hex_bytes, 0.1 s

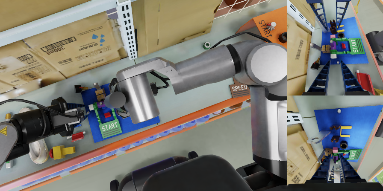R -96 761 128, -28 95 12, 29 20 -94, 28. L -205 785 94, 61 72 33, 27 21 -94, 28. Camera 846, 0 98 19, 100 0 0

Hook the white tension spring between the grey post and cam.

800800800800800800B9B79F8E378B6CF6EB9C6BA3
